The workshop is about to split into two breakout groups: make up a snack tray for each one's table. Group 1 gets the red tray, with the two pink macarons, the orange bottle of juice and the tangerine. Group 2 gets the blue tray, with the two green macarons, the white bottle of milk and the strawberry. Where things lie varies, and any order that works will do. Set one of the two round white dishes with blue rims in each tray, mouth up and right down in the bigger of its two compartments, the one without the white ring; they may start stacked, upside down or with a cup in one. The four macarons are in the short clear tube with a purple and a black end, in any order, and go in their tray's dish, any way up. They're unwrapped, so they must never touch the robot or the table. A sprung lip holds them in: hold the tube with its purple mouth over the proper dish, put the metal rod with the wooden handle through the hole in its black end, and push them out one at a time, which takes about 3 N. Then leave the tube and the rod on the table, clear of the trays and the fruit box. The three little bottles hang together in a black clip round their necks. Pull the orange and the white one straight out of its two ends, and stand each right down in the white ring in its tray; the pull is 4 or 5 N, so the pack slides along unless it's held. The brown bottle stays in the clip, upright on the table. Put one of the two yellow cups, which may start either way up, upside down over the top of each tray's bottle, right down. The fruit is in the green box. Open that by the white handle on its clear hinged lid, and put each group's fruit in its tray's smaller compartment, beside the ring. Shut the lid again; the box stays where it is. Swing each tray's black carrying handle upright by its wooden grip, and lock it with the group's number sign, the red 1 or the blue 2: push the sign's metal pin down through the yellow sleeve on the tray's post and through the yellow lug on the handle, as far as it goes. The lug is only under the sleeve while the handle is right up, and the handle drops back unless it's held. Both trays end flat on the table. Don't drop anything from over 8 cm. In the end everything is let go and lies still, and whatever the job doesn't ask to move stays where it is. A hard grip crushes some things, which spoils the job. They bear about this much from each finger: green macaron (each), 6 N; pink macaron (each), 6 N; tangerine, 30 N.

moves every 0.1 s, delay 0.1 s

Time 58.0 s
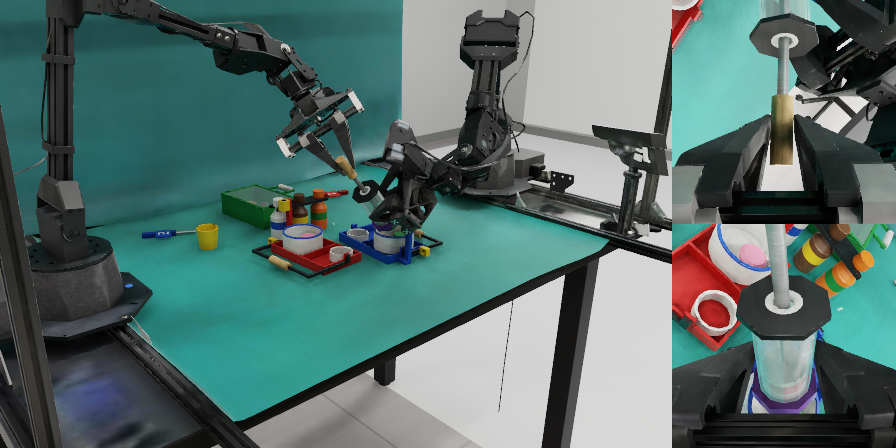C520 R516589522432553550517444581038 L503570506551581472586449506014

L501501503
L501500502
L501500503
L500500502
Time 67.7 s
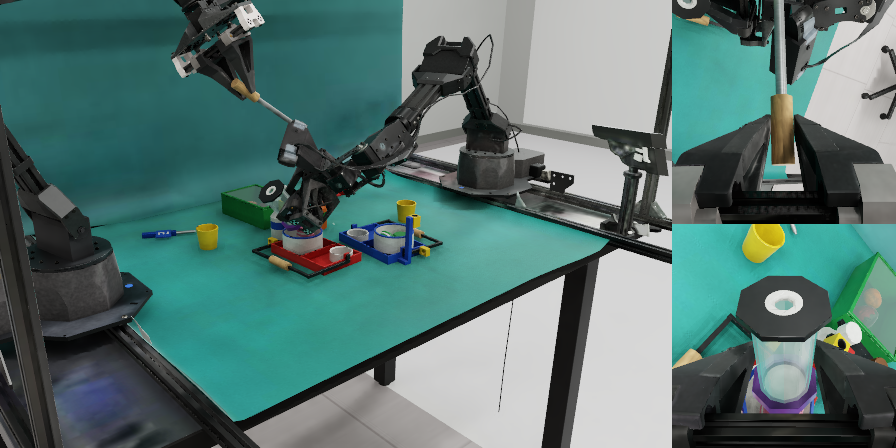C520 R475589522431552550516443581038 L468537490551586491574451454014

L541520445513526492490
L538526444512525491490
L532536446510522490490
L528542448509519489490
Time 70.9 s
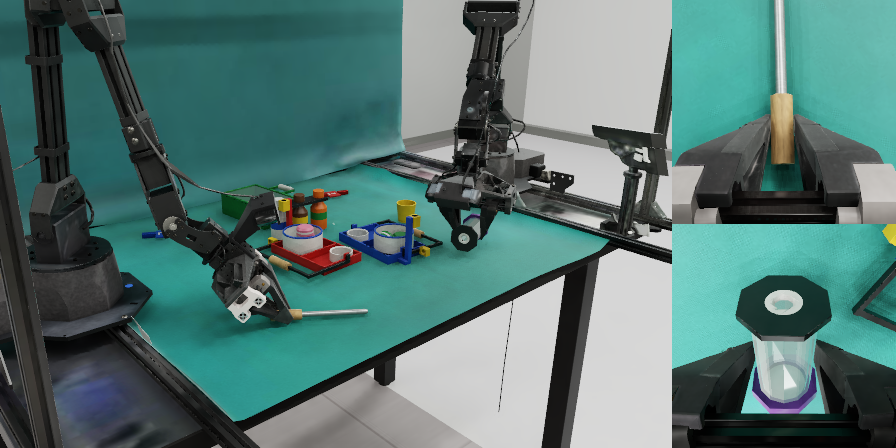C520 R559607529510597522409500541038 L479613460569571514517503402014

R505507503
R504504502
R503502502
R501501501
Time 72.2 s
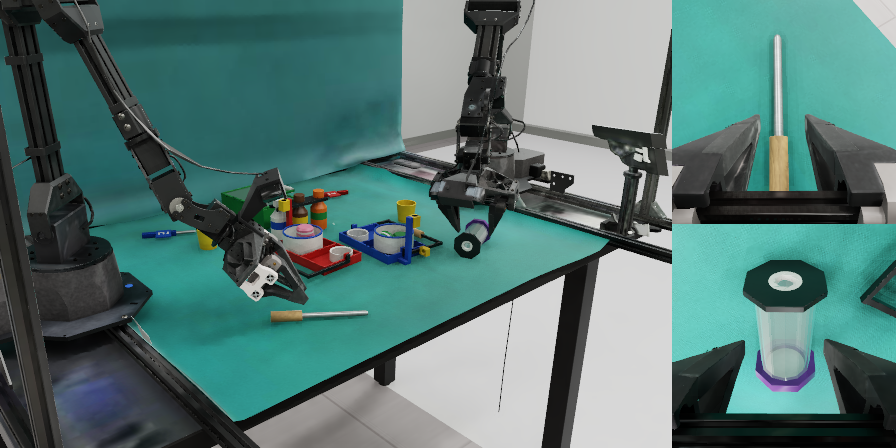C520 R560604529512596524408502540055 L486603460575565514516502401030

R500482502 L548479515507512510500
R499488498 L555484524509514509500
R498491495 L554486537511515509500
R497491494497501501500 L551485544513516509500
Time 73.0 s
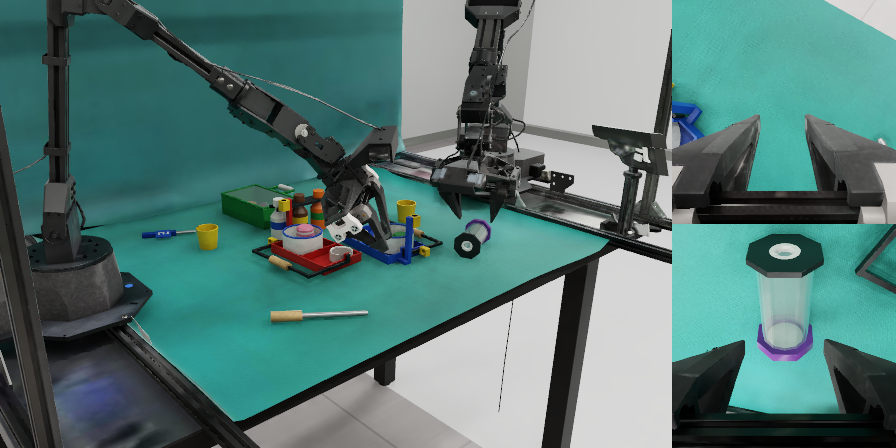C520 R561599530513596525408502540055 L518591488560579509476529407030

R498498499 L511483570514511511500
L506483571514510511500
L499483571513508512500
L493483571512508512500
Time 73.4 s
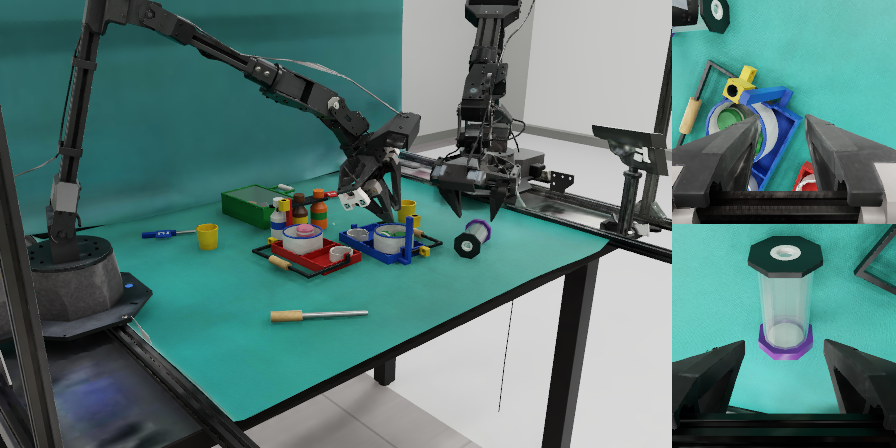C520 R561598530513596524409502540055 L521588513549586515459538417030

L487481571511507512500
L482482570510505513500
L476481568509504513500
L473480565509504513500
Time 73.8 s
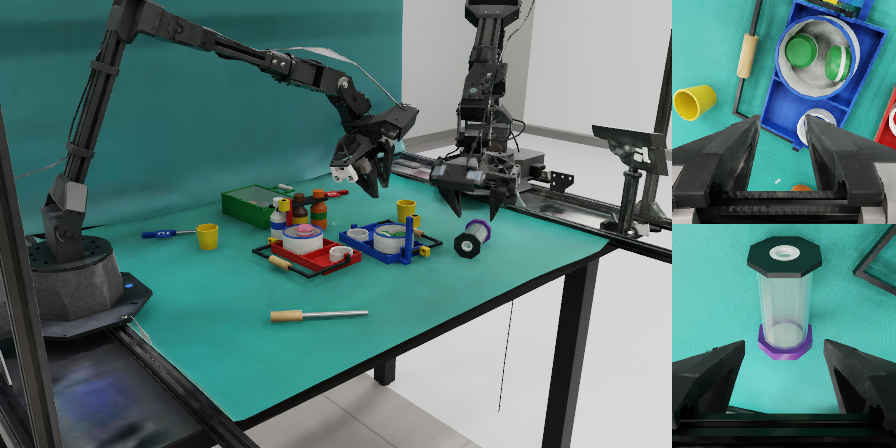C520 R561598530513596524409502541055 L515585538535591522446539426030

L468479564508503513495
L464478561507502514495
L459478559506501514500
L456477556506501514500
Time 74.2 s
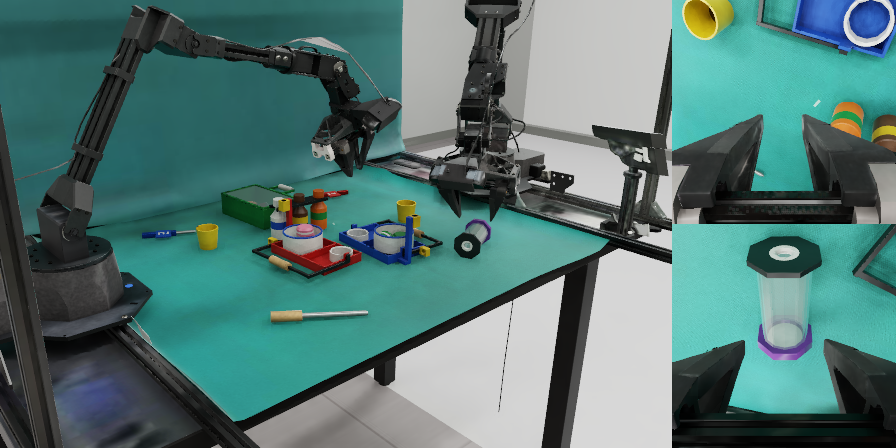C520 R560598530513596524409502541055 L504582558521594528437535430025

L450480550504500514500
L446484546502499515500
L440497537499498517500
L436510530496498518500
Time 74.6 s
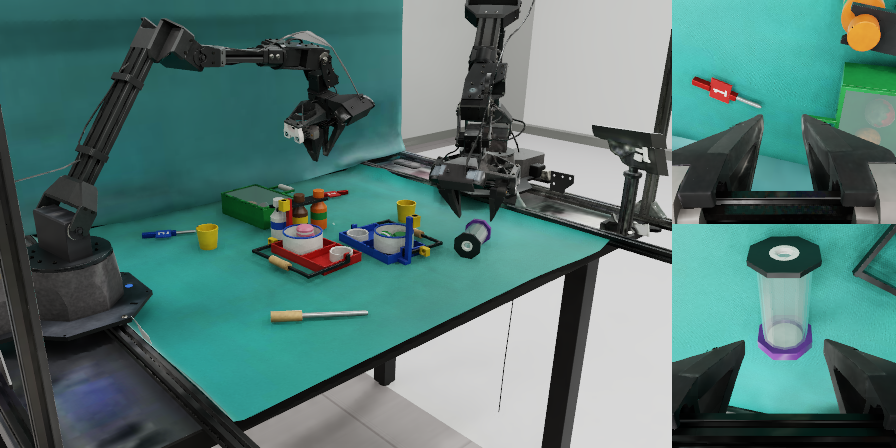C520 R560598530513596524409502541055 L484581577500596529431521431025

L451525522498498513500
L469534517501499507500
L489526512503500501500
L500515510504501498500
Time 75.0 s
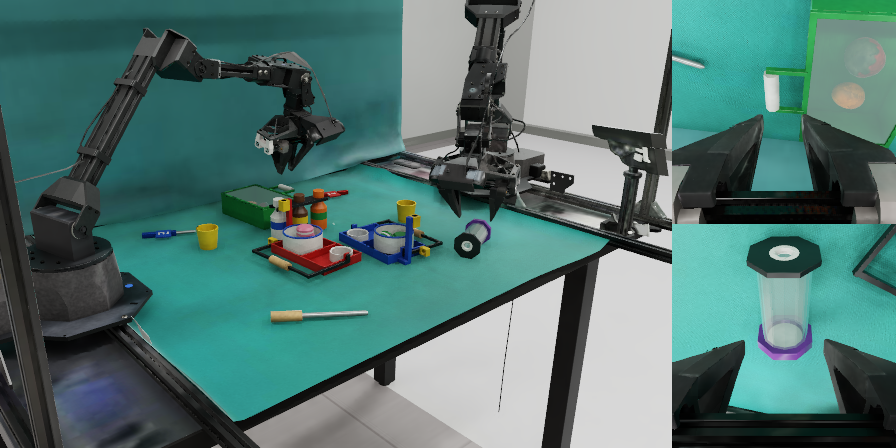C520 R560598530513596524409502541055 L470592585488595528431512429025

L503502505503501498500
L502495501
L501492499
L500492498
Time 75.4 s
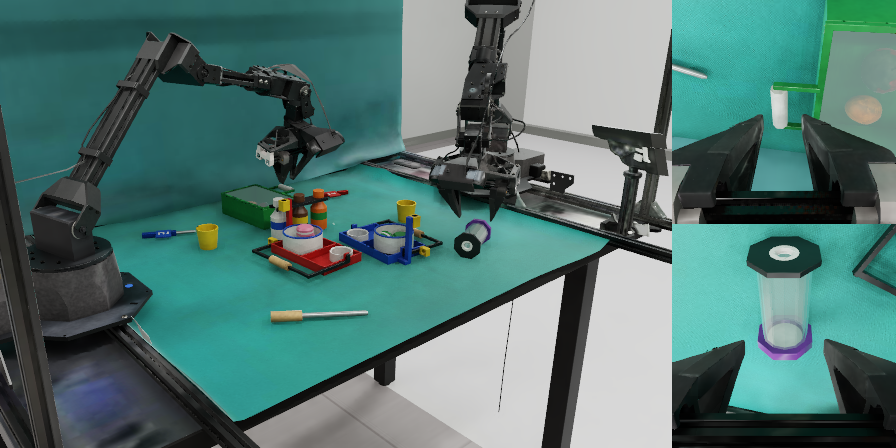C520 R560598530513596524409502541055 L471596587490595530430515430025

L500491499
L500492498
L501492499
L500492500
L501492501
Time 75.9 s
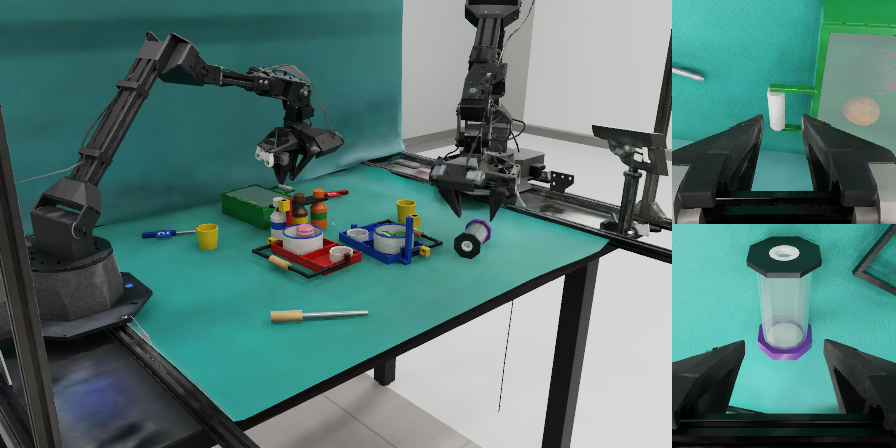C520 R560598530513596524409502541055 L470596586489595530430514430025

L501492501
L501495500
L501496501
L501498500
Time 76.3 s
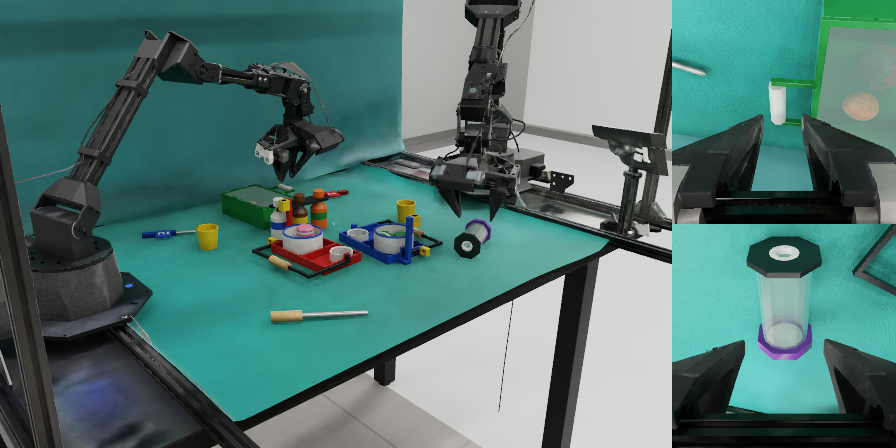C520 R560598530513596524409502541055 L470594586490595530430515430025

hold
hold
L499513504
L498526508
L497530509
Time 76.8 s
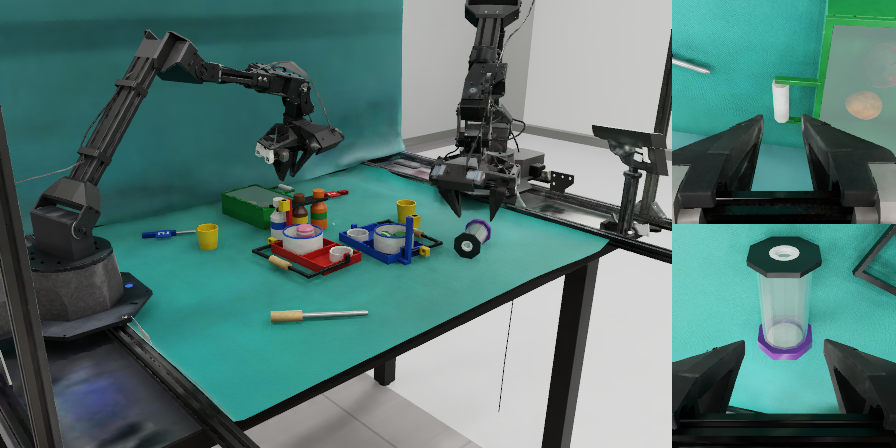C520 R560598530513596524409502541055 L471595587491594532430516430025

L494532509499500501500
L495524506
L496518503
L497516501
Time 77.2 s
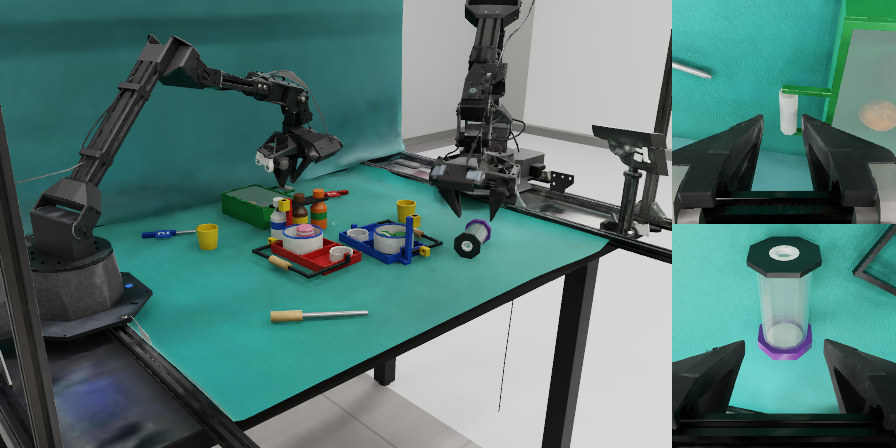C520 R560598530513596524409502541055 L470599590492594533430518431025

L497516499
L497515499
L497515499
L497511499
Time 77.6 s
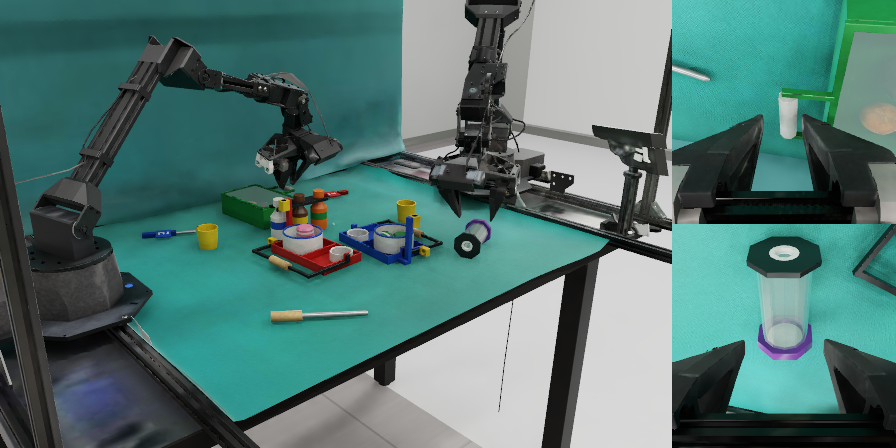C520 R560598530513596524409502541055 L470601590491594532430517431025

L498507500
L499504500
L500502500
hold
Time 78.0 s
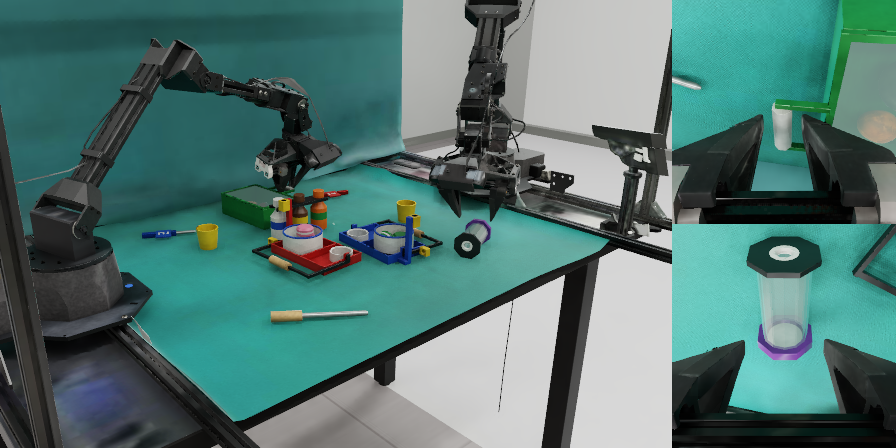C520 R560598530513596524409502541055 L470603590490594531430516430025

hold
hold
L500499500500500500481
L500500500500500500481
L501500500500500500492
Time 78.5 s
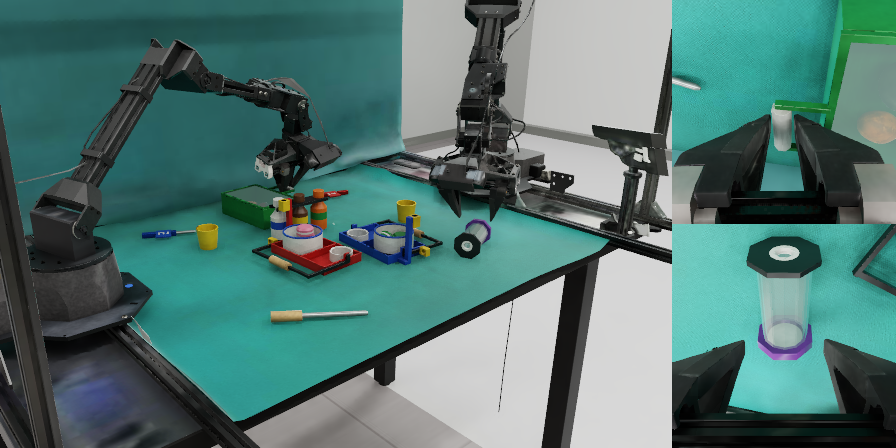C520 R560598530513596524409502541055 L470603590490594531430516430011

hold
hold
hold
R498477491497500502500 L498486496501500499490
R495454482493500503500 L495472492503500497490
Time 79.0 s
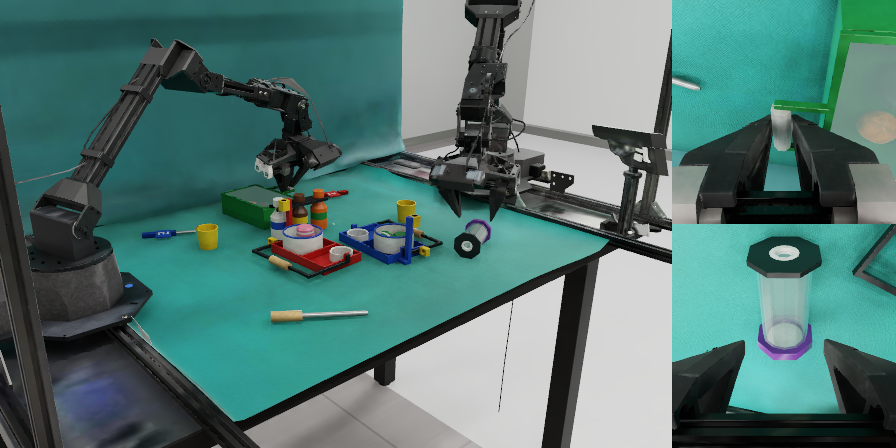C520 R560597530512596524409502541055 L470603590490594531430516430011

R494438485495502502493 L492460489505500496490
R495435493499503501493 L491452488506500494490
R485446500503518502490 L487453486507499494490
R473456501504531504494 L484455484507499493490
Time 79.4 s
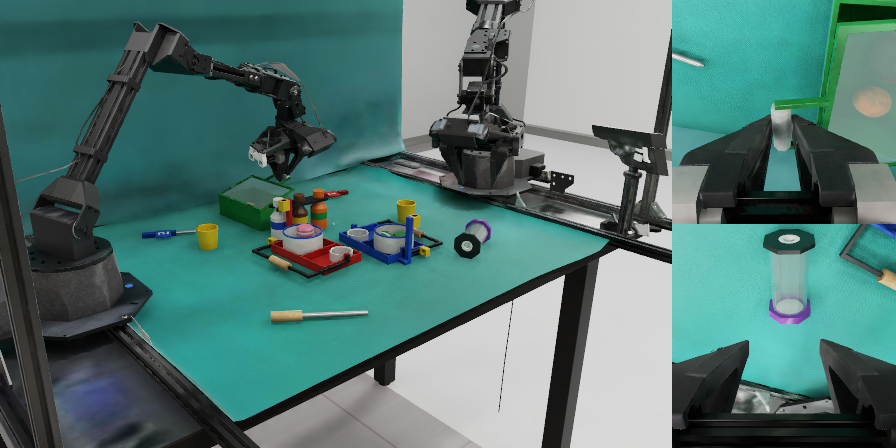C520 R558576525512597520412501547046 L467592586495593536431523432011

R458475499504543506500 L481460480507499493490
R450490495504548507500 L478463477507499493490
R446499496504550506500 L475469474506499493490
R446500497503550506500 L473475472506499493490
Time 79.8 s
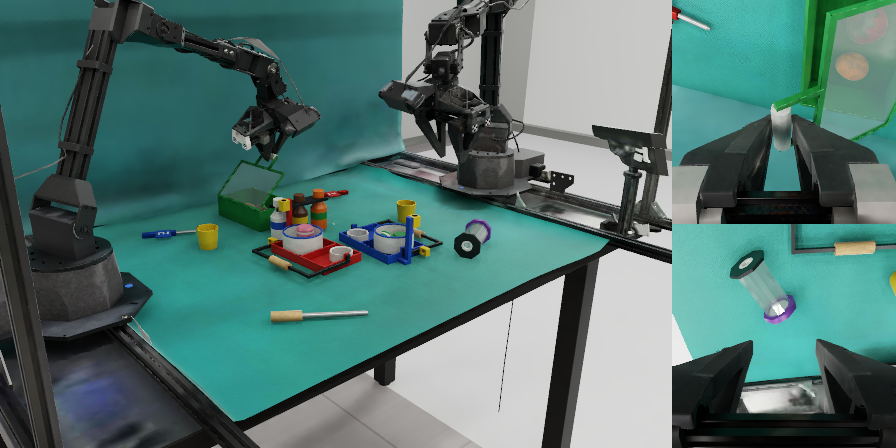C520 R545568526514598517446493584043 L461581580501591542433532433011

R444499501502551506500 L472482470506499493490
R444499503502551506500 L471488468505500494490
R443499508503551505500 L470497467505500494490
R443499511503550505500 L470503466504500494490
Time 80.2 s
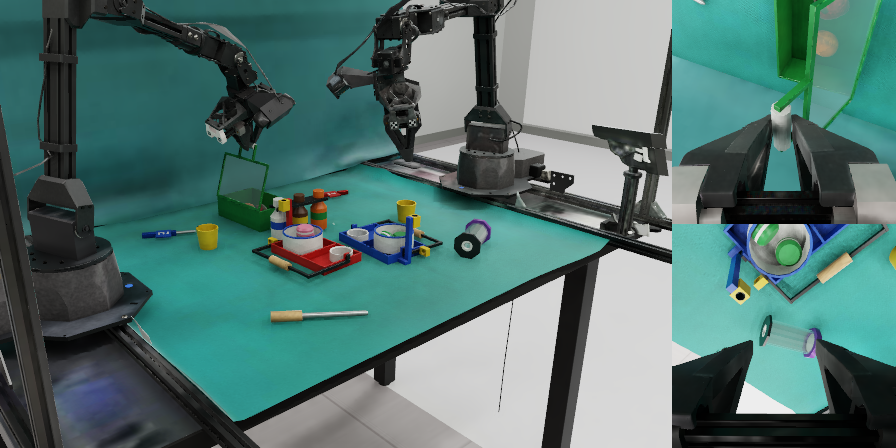C520 R528567527515599509510490599043 L451574570508586550436543436011

R443500515503550504500 L470510468504500494490
R443500518503551504500 L472514469504500494490
R443501523503551503500 L476518474504500495490
R444500526502551502500 L479520479504500495490
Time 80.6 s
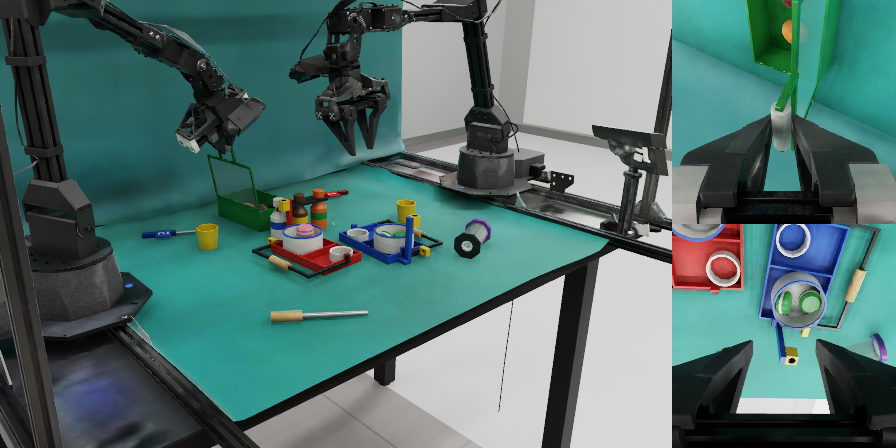C520 R507565532512599501575490566043 L440574559516580557440554441011

R445501530502551502500 L484518487504500496490
R446501533502551502500 L488514493503500496490
R448502537502551501500 L492512495
R450502539502551500500 L495511497
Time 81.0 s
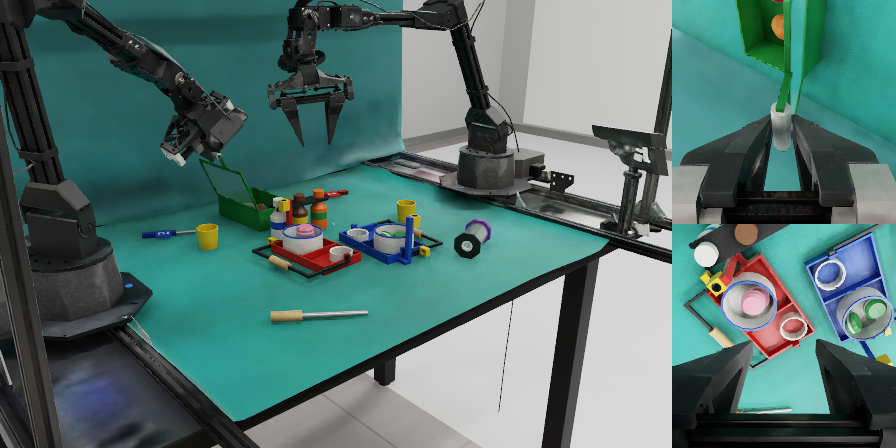C520 R488565542509600496599492505043 L436576557521576562443561445011

R453503545502551500500 L497510497
R455505548502550499500 L498509497
R463516552503550496500 L498509497
R471527555504550493500 L498509497
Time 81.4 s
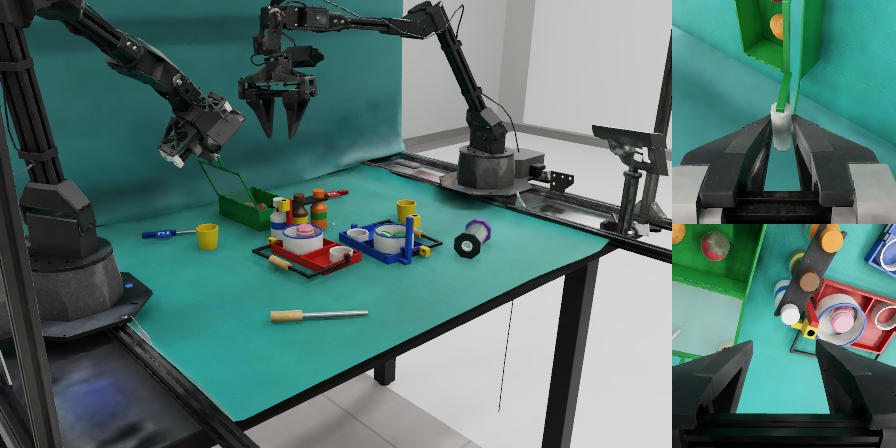C520 R471566557506600493582491443043 L436576556521576562443561445011

R482547544503538493500 L498508497
R490562532503527494500 L499507498
R496567515501514497500 L500505499
R500564504500505500500 L501503500
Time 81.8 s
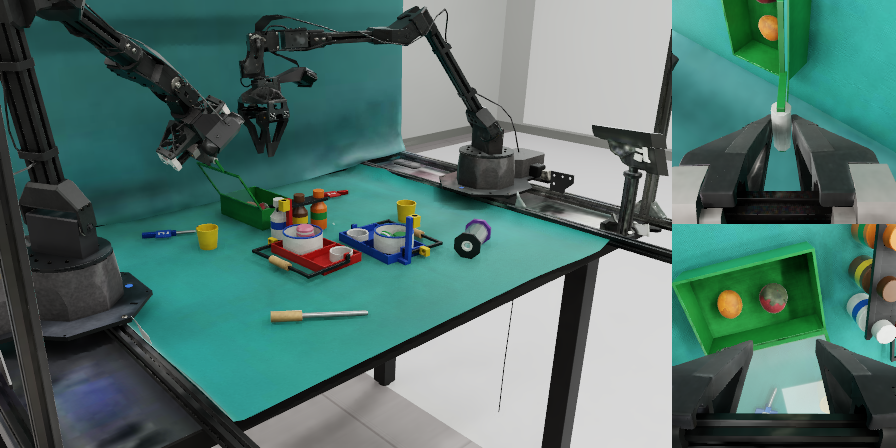C520 R464583570508599493553489416043 L435578556520577561443560444011

R498547498500501503500
R497534497500500503500
R499520497
R503512498
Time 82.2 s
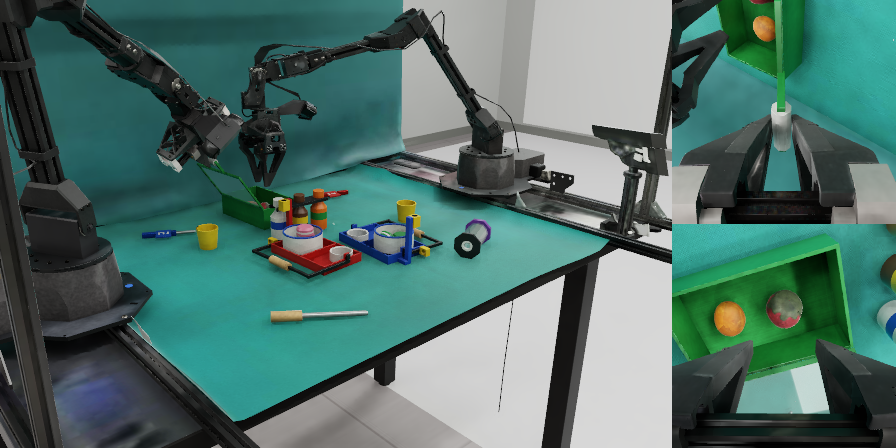C520 R462594569502600491552491415043 L435578556520577561443560443011

R505508498
R505508498
R505507498
R505507498
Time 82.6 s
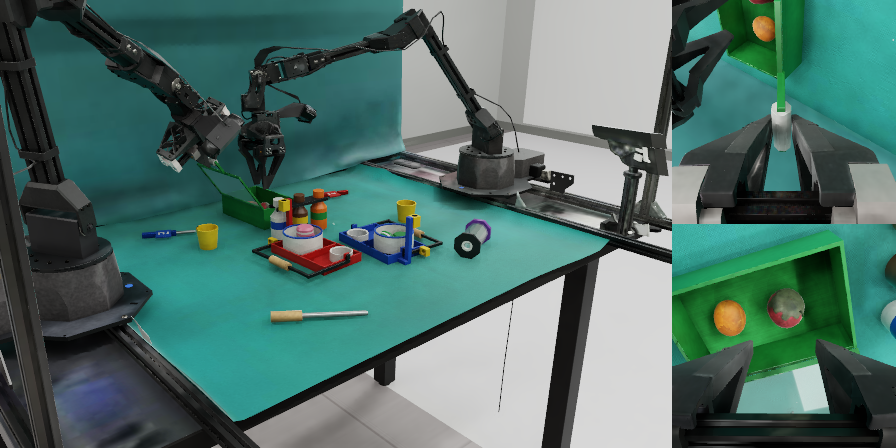C520 R462595569502600491552491415043 L435578556520577561443560443011

R505505498
R504504499
R502502500
hold
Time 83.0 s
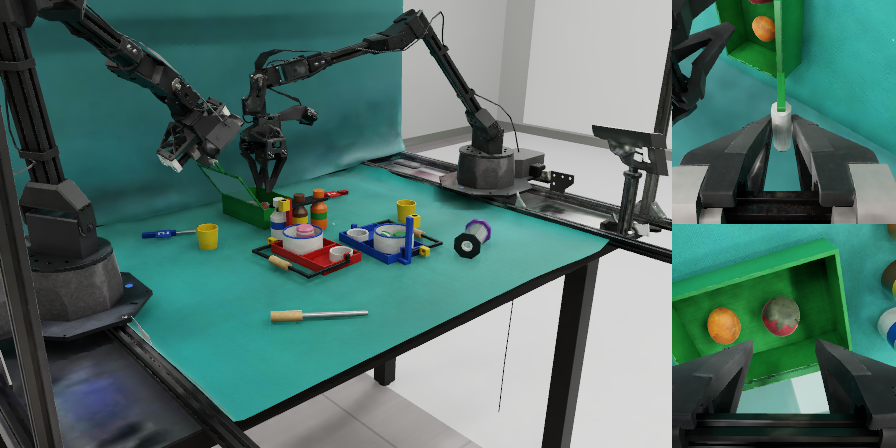C520 R463596569504600492553491416043 L435578556520577561443560443011

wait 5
R499511499
R499522499500500498500
R499525500
R499522499
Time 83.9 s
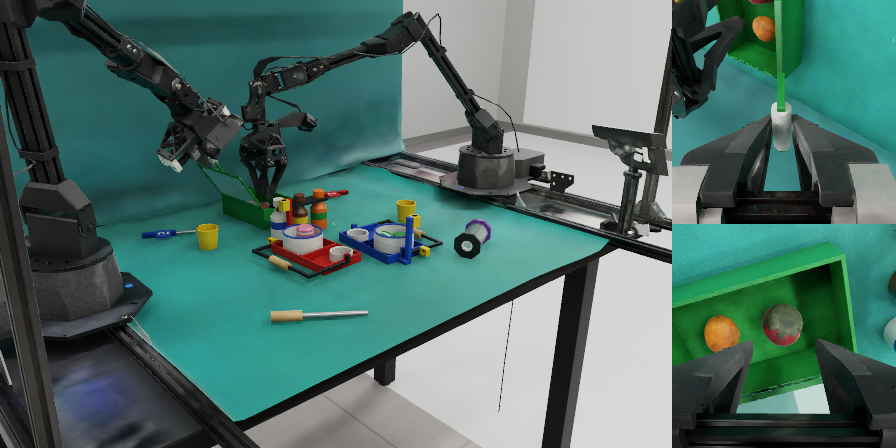C520 R463602569506600492553490416043 L435578556520577561443560443011

R499518498
R500518498
R499515498500501501500
R498512497
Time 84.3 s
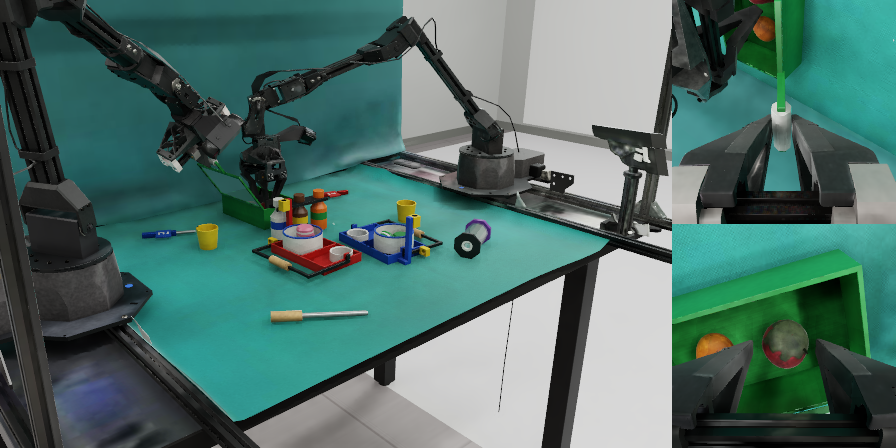C520 R463608569506600493553491416043 L435578556520577561443560443011

R499507498
R500503498
hold
hold
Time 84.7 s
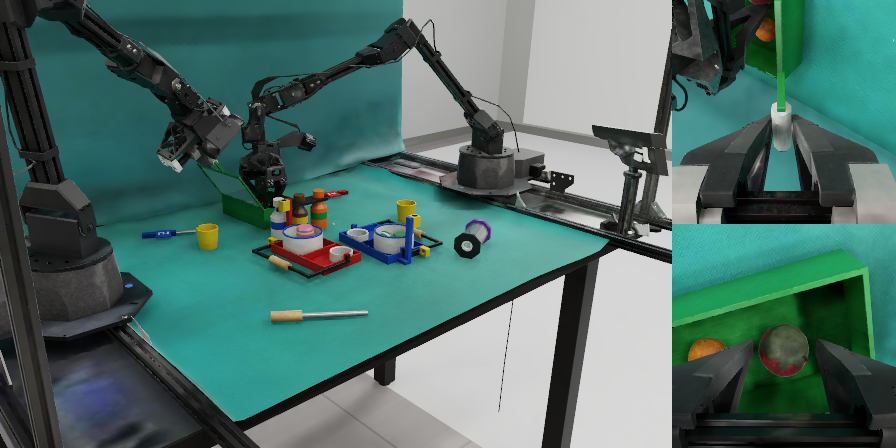C520 R463610568505600492553491416043 L435578556520577561443560443011

hold
R500500500500500501494
R500500500500500501494
R499499500500500501487
R499498500500500501487
R499498501500501501487
